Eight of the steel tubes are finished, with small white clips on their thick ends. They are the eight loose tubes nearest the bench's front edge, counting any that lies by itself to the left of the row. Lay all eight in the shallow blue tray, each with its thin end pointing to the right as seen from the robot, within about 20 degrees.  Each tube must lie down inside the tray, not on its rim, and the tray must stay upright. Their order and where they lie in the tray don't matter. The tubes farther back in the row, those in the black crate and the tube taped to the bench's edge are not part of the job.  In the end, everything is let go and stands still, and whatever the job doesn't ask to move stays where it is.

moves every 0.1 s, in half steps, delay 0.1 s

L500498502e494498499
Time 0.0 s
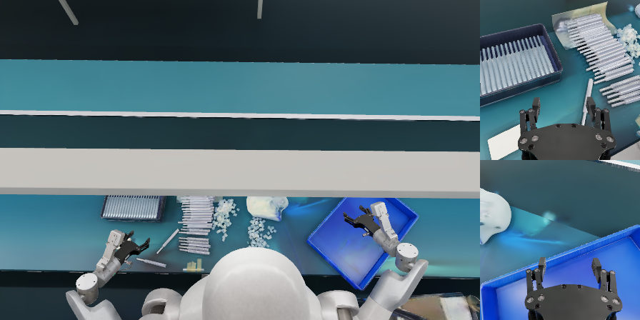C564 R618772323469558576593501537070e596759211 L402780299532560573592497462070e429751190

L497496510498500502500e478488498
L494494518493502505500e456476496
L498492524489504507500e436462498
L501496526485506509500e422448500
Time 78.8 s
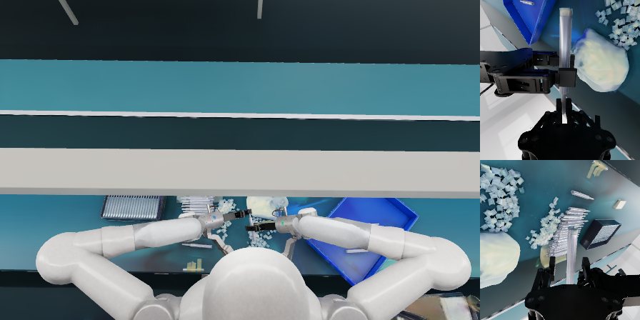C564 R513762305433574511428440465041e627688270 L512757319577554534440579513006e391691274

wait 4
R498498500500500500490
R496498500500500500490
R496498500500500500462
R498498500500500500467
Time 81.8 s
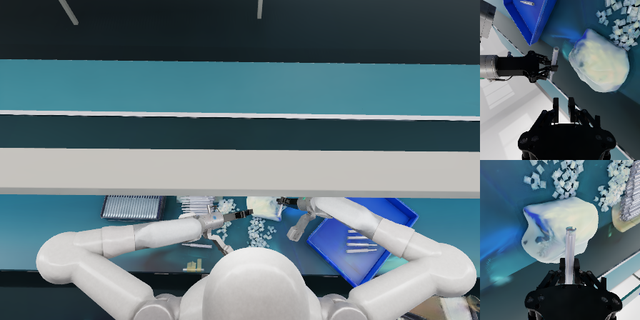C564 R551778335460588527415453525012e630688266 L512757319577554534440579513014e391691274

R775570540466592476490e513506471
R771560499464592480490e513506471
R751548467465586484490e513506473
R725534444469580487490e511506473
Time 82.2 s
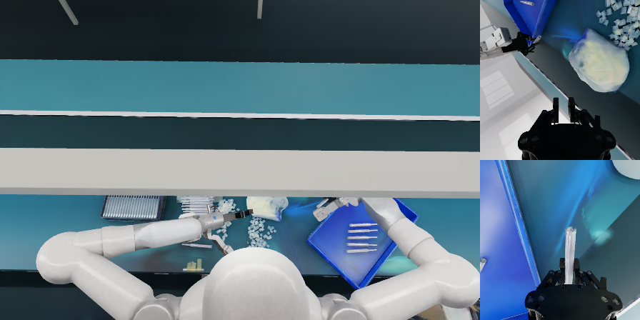C564 R604791340489598519446479581012e633689261 L512757319577554534440579513014e391691274

R686522432473570491490e511506475
R645514434478556496490e508506481
R604508444484542496490e506504484
R562504464490526497490e503502490
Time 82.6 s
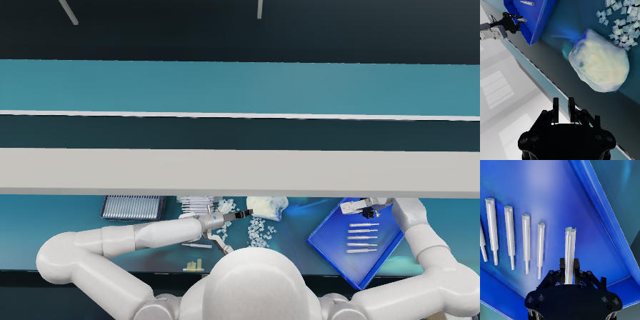C564 R638795327499600503487497599012e634690256 L512757319577554534440579513014e391691274

R526500484496510500490e500500496
R509500495
R504502496
R502502498
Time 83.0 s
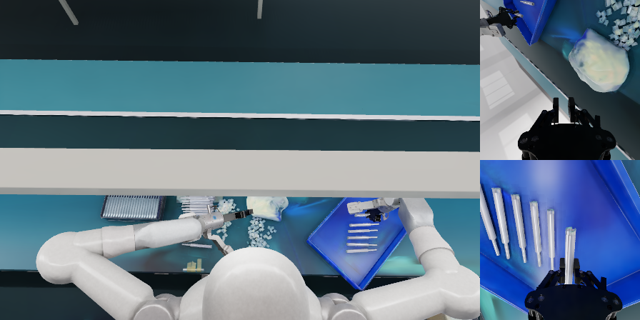C564 R644796324499600500494500600012e635691255 L512757319577554534440579513014e391691274

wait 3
L491506507496496502500e498500498
L467524525487480505500e497500494
L433550544477460508500e493500489
L396580550467444513500e490502483
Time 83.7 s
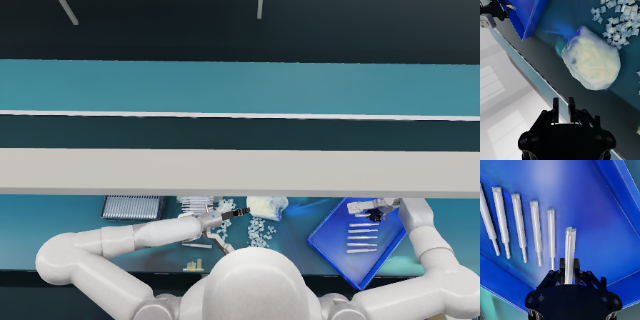C564 R644796324500600500495500600012e635691255 L508761322572558538437578501014e391691273

L361604540458430518500e486504478
L336620516450422521500e486504477
L321628478441420524500e484504474
L317624439437420526500e486504475
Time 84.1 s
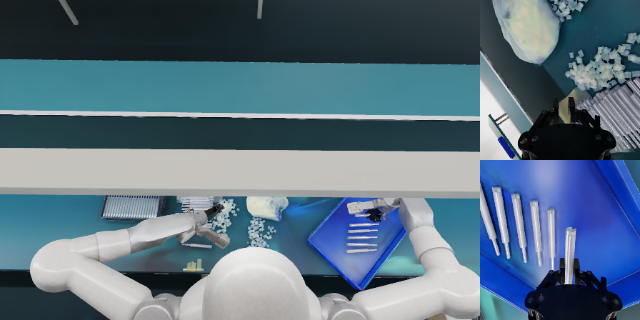C564 R644796324500600500495500600012e635691255 L478783327540580544442559444014e388692269

L333606405437424526500e486504475
L359584385441432524500e488506477
L391560384448442521500e490506479
L423538402458458514500e494504483
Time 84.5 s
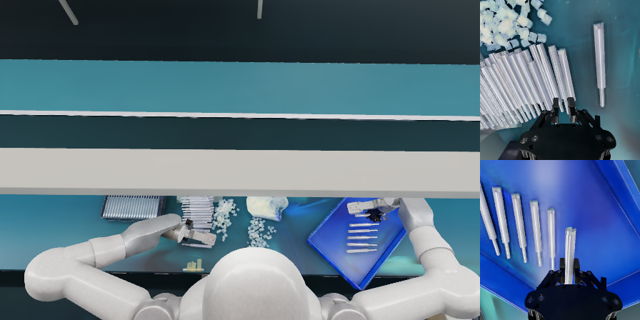C564 R644796324500600500495500600012e635691255 L446803307506599515477516404014e386693264

L458520437475476508500e495500489
L482506478492490503500e498500496
hold
hold
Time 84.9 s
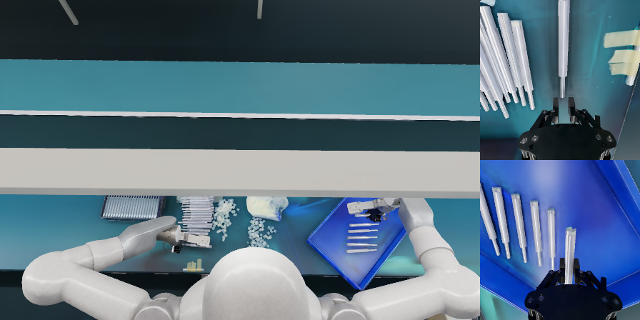C564 R644796324500600500495500600012e635691255 L438807296500600500492500400014e385693263

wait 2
R500512500 L504502500
R500524500 L508506501
R500530498 L510508499
R500530498 L510508497
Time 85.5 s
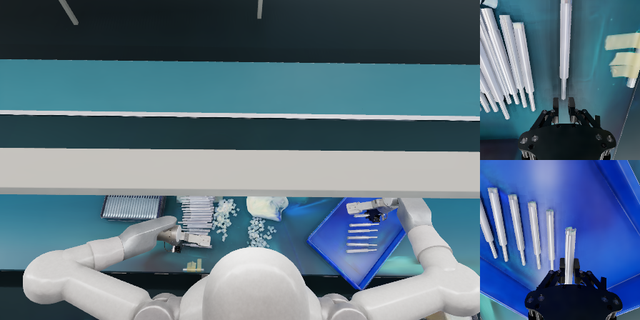C564 R644799324500600500495500600012e634691257 L439808296500600500492500400014e385693263

R500530498 L510508497
R500530500 L508508499
R498528498 L508514499
R498528498 L508518499e514500525
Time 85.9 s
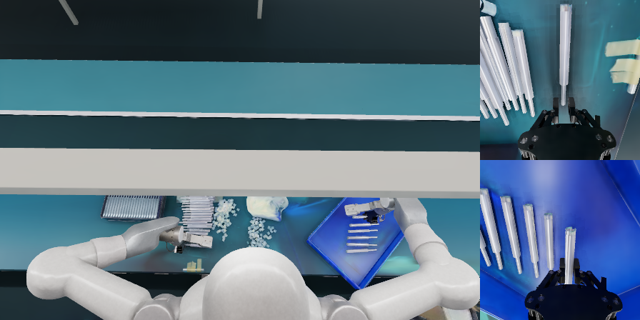C564 R644804324500600500495500600012e633692260 L440809296500600500492500400014e386694265

R498524500e490496521 L506516497e512498523
R500518500e490494521 L502512498
R502508502 L502508498
R500506504 L502506498
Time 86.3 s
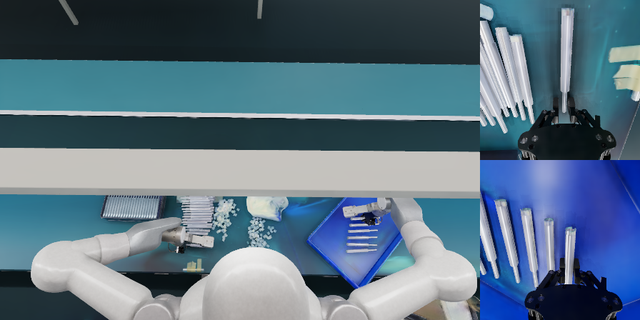C564 R644809324500600500495500600012e632693264 L441812296500600500492500400014e388694269

R498504502500500500514 L502504500498500500486
R500502500500500500510 L502504500500500500486
R500500500500500500508 L502502498500500500494
L502502498500502500495
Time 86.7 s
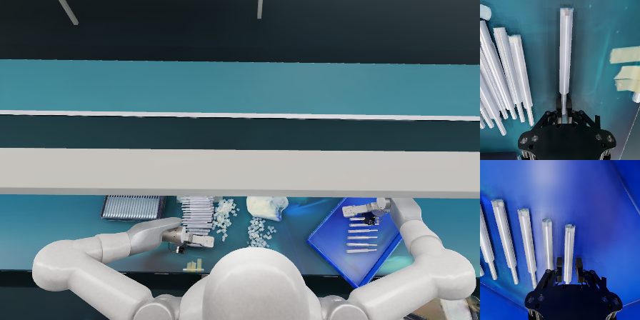C564 R644810324500600500495500600020e631693264 L441813296500600500493500400006e388695270

R500492500 L502496498500502500495
R500484500 L502490498500500500495
R500478502 L500482500
R500478502 L500476500
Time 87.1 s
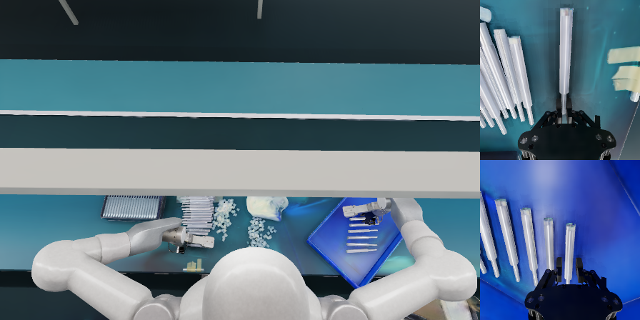C564 R644808324500600499495501600021e632692263 L442811295500600500492500400006e388694269

R500474502502500500520 L500474502
R500470502502500500520 L500476502
R500476504502500500514 L500484502
R500476504 L500482502
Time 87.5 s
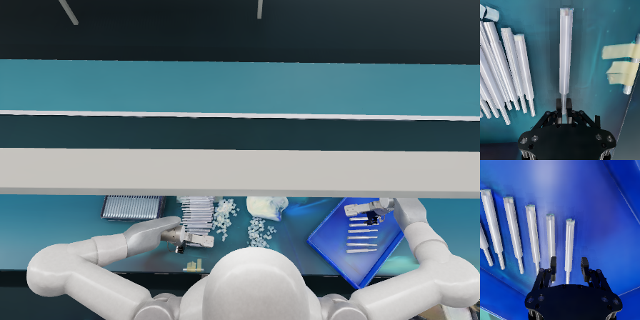C564 R644804324500600499495501600037e633691261 L442807295500600500492500400006e387692267

R500472502 L498478500
R500476502 L498482502
R500484502 L500492502
R500490502
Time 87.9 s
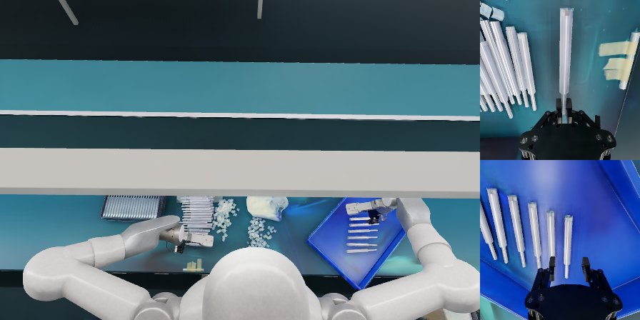C564 R644799324500600500495500600041e633689258 L442804295500600500492500400006e386691265

R502492502
R500490500
R500490500
R500490502
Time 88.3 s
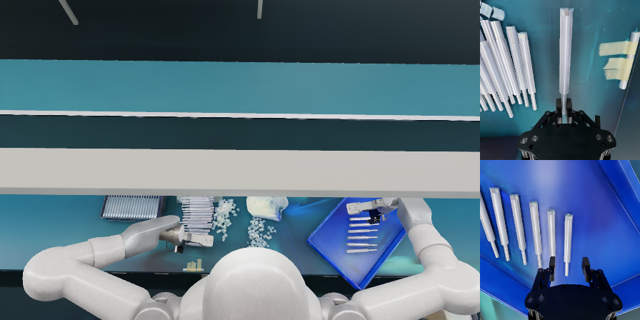C564 R644798324500600500495500600041e634689257 L442804295500600500493500400006e386691265

R502490502
R500490502
R500492500
R500494500
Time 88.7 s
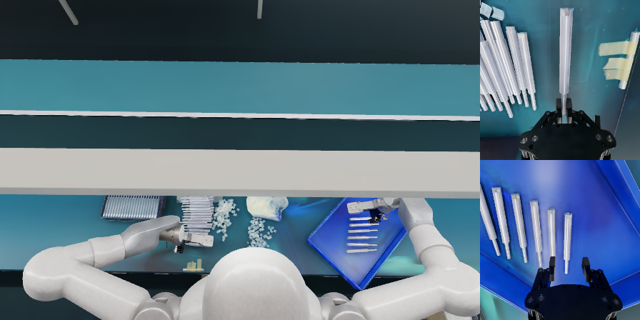C564 R644796324500600500495500600041e634689257 L442804295500600500493500400006e386691265

hold
hold
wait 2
R489500507502496500500e500500502
R464500522506482501500e497498506
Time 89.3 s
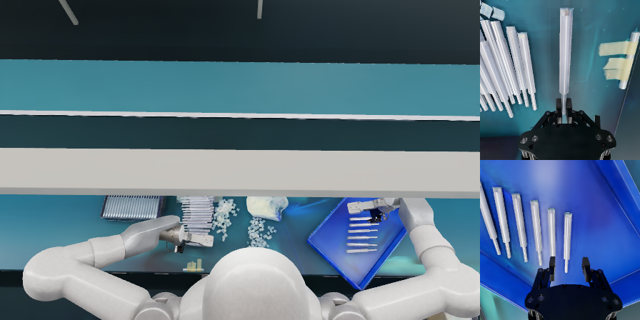C564 R644795324500600500495500600041e634689256 L442804295500600500493500400006e386691265

R423496547512466501500e495498512
R375492562518448504500e494498518
R332486568523434506500e492496521
R293476560529426511500e490496523
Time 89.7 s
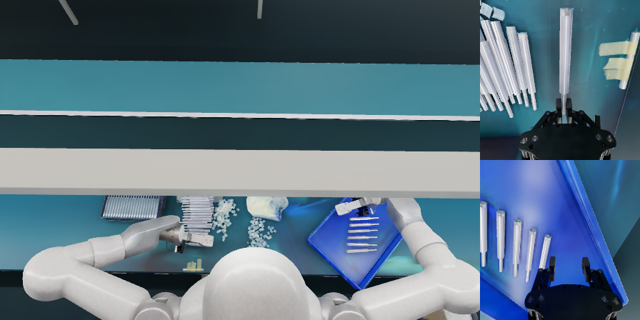C564 R626794334498599510467490594041e633688259 L442804295500600500493500400006e386691265

R259462542533416515500e489496525
R237450514532410519500e487498527
R225438478532408521500e487498531
R229428440532408523500e485498529
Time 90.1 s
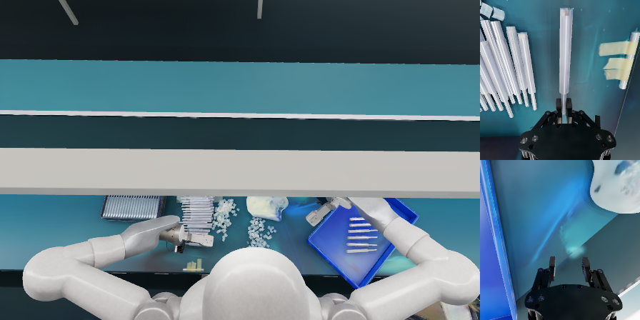C564 R578785341476593527423465554041e631688263 L442804295500600500493500400006e386691265

R246422404530410525500e487500527
R279422379525418527500e488500523
R320428367522426524500e490500521
R362438374518438520500e490502517
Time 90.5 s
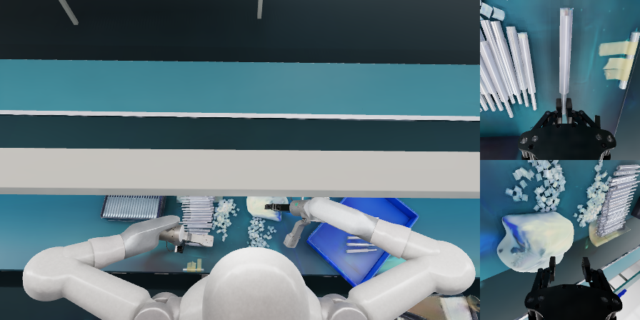C564 R530770322445581521416445493041e629687268 L442804295500600500493500400006e386691265

R404452396513454515500e493502513
R447472432507472509500e495502510
R479490472502488502500e498500504
R493498491
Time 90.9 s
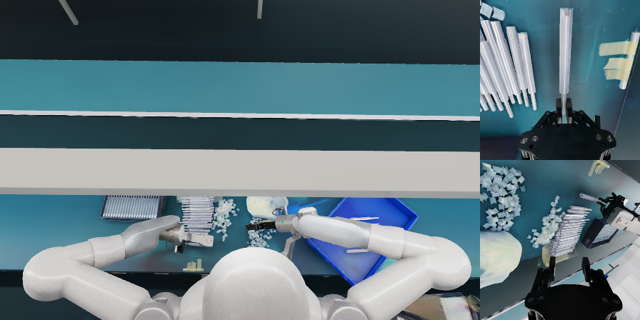C564 R513761305434574511427440466041e627687271 L442804295500600500493500400006e386691265

hold
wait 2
L505498511502504498495e502500502
L520494536513514495495e503498506
L541484568527528491495e503500508
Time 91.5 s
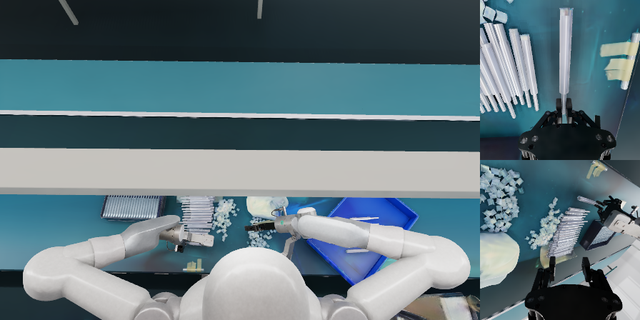C564 R512761304434574510428440465041e627688271 L443803298501600503490503401006e386691265

L567470589540540486495e505500511
L593452598546550481495e507500513
L619434596550558479495e509500515
L636416582555564477495e510502517
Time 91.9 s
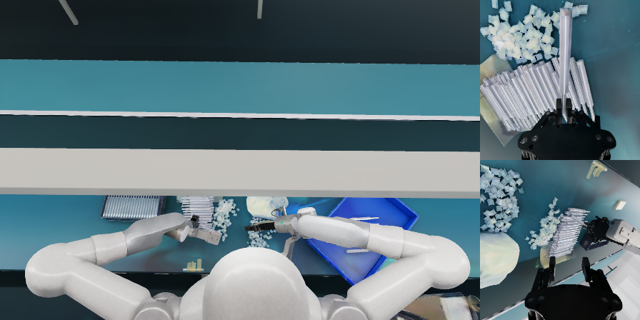C564 R512761304434574510428440465041e627688271 L459795318518594530462535414006e387691268

L649404557555570477495e510502517
L648400527550570479495e510502517
L643400500546568481495e510502517
L627408477542566484495e510502517
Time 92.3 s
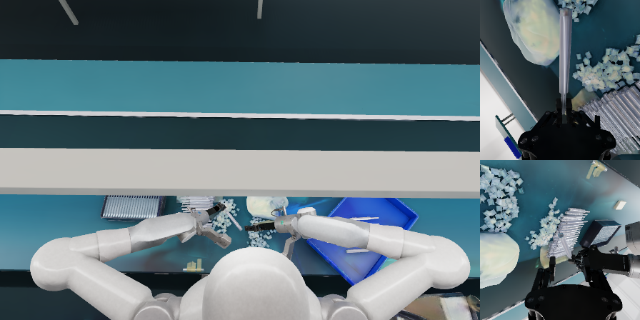C564 R512761304434574510428440465041e627688271 L489774328552572546438569462006e389691271

L606424460535560487495e509502515
L581442456529548491495e507502511
L556460459521536494495e505502509
L531480473510522497495e504502504
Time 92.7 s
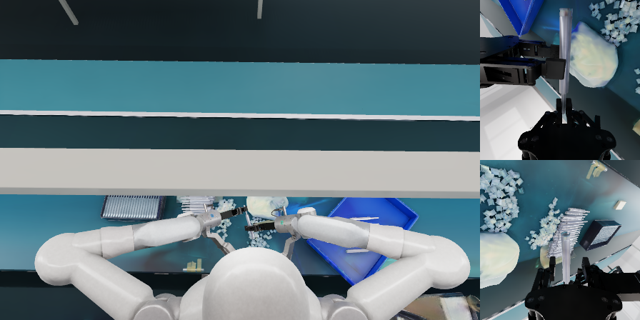C564 R512761304434574510428440465041e627688271 L510759321574556537438578507006e391691274

L511494489502508498495e502502502
hold
hold
hold
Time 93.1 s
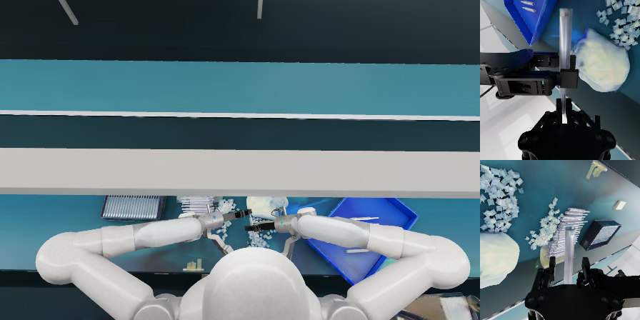C564 R512761304434574510428440465041e627688271 L512757319577554534440579513006e391691274

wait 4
R500500500500500500460
R500500500500500500460
R500500500500500500472
R500498500500500502489
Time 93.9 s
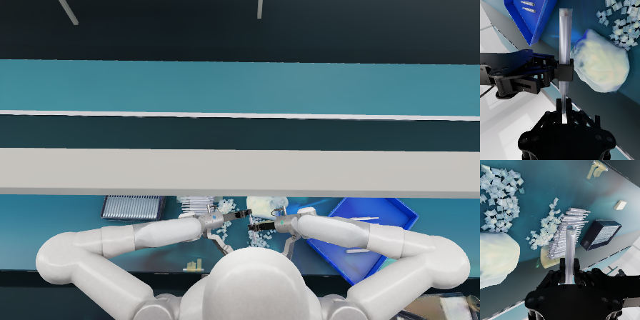C564 R512761305434575510427441466012e627688271 L512757319577554534440579513006e391691274

R500498500500500502489
R500498500500500502490
L500502500500500500514
L500502500500500500509
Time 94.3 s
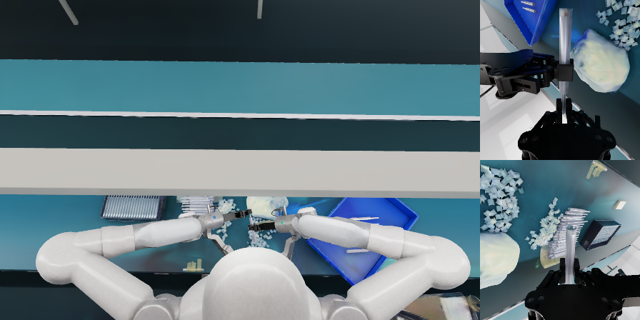C564 R512761305434574510428440466012e627688271 L512757319577554534440579513005e391691274

L500502500500500500506
hold
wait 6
R505506509500504498490e500500500
R525518535497514494490e500500500
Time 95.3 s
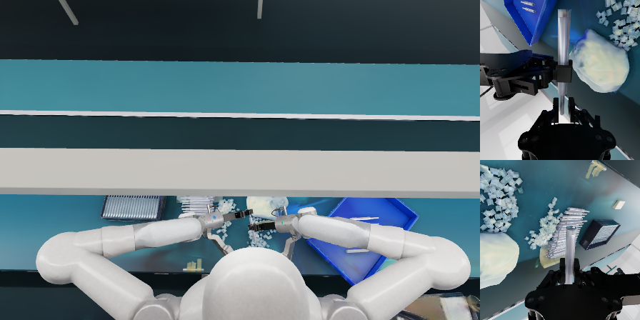C564 R513761305433574510428440466012e627688271 L512757319577554534440579513014e391691274

R555536570489530489490e502500498
R590552602483546486490e505502494
R625564619480558482490e505502490
R659574623476566479490e505502490
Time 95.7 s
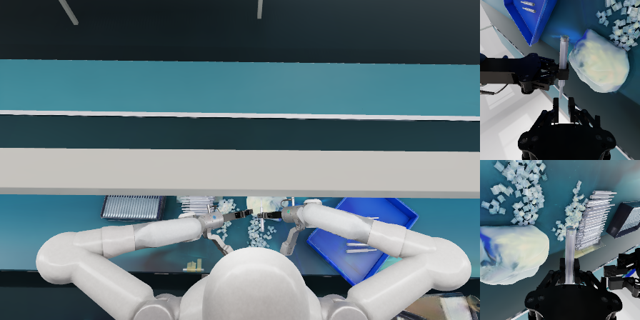C564 R526769320443580518418444490012e628688270 L512757319577554534440579513014e391691274

R690578614474572477490e507502489
R719578596472578475490e507504489
R736572572470582477490e507504489
R745564543468582479490e507504489
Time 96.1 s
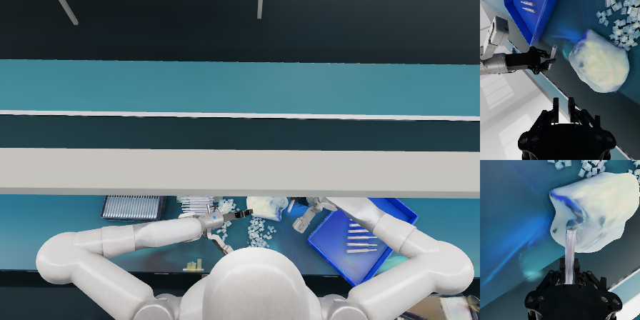C564 R565785340469592523419461544012e629689268 L512757319577554534440579513014e391691274

R744552515468580481490e507504489
R732538491472578483490e507504489
R710526471475572485490e505502488
R685514460477564490490e505502490
